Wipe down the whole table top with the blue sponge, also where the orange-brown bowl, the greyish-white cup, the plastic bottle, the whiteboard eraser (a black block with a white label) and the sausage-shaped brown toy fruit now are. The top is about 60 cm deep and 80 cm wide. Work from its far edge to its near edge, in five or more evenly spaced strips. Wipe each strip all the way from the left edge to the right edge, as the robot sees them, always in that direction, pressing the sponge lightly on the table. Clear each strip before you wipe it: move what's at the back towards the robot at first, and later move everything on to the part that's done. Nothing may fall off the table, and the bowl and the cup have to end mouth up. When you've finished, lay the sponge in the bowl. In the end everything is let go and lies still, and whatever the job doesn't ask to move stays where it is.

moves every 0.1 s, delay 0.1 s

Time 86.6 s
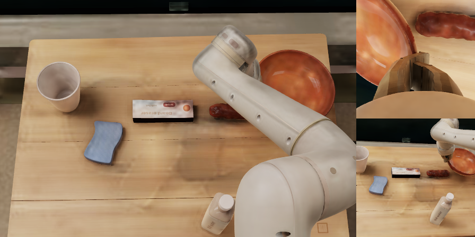C567 R552813411531591527594466507008e550707309

R501530536500488500493
R499528520501494500493
R500521508
R500512506
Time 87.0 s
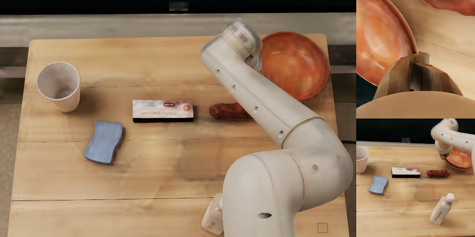C567 R553823421528591530592466518007e548717315

R499508503500500500540
R498505502500500500540
R498503501500500500540
R497504500500499500521
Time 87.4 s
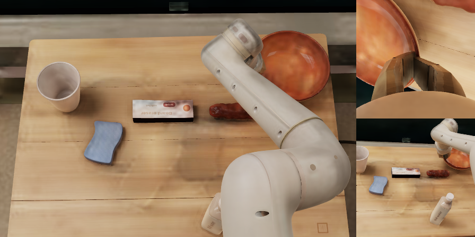C567 R553824421528591530592466517048e548719315

R497504500500499500507
R497504500
R497503500
R498502500
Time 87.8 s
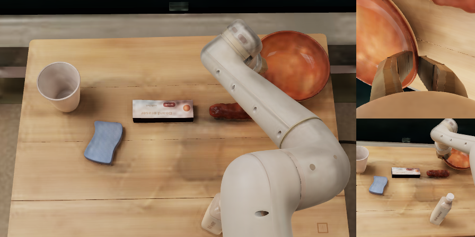C567 R553824421528591531592466518055e548719315

hold
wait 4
R500492498
R499483496500499501500
R496466481500495503500
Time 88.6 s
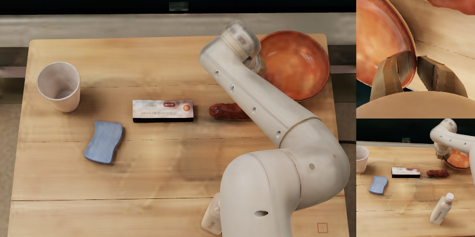C567 R552824421528591531592466519055e548717314

R494456466499492504500
R495451456499490505521
R493453451500488505521
R492457446499487505512
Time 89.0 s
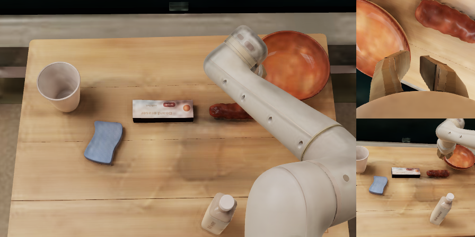C567 R547808404517593532590472534074e558699300

R492458445499487506500
R491461444498487506500
R493462443498487505500
R492462444498487505500
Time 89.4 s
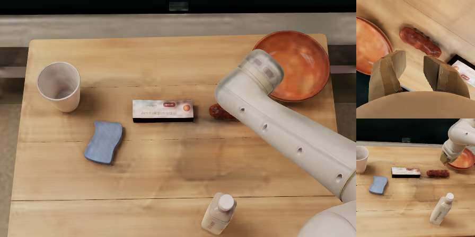C567 R541795381503595530583481553075e568684281

R492462443498487505500
R492463443498487505500
R492463443497487504500
R492465443497487504500
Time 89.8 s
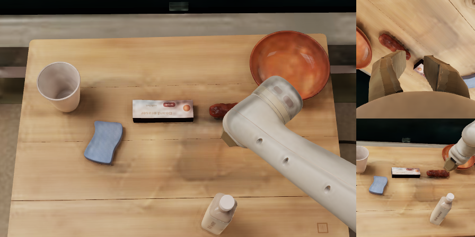C567 R536782357491597524571489570075e574673260

R491466443497487504500
R492474442496487504500
R491481442496487503500
R494493457497491502500
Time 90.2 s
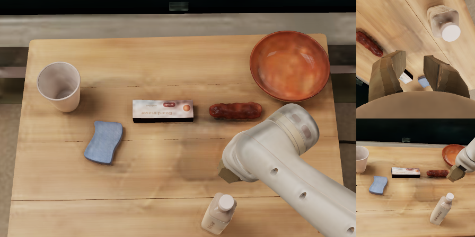C567 R531773334481597515555498583075e575667243

R497500473499495501500
R499502487
R500499495
R500498499
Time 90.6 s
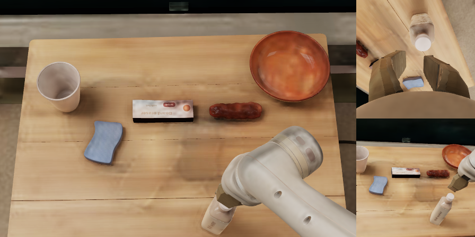C567 R530773327480597514551499586075e575665236

R500498499
R500498499
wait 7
R499506497
R498512493499498501500
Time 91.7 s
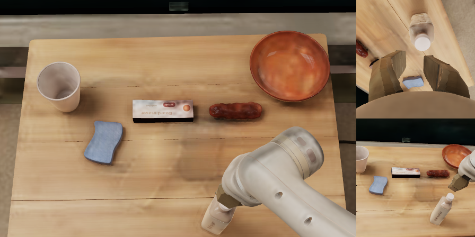C567 R530773327479597514551499586075e576665236

R499524492
R499532492499498501500
R499530493
R500523497
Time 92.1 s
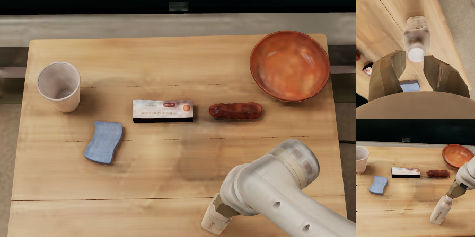C567 R529783324478597512549500587075e577667238

R500515499
R500511500
R500506500500500499460
R500504500500500499460
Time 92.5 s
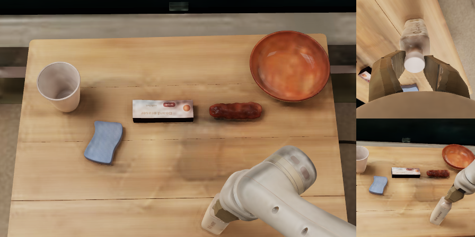C567 R529787323478597512549500587069e579669240

R499502501500500500460
R500500501500500500460
R500500501500500500467
R500500501500500500467
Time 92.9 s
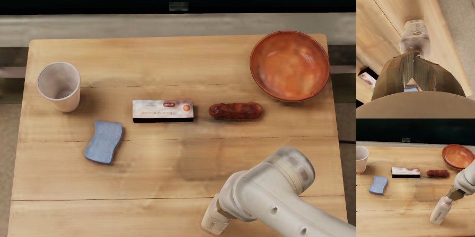C567 R529787323478597512549500587034e579669240

R500496501500500500467
R500491501
R500481501
R500472501
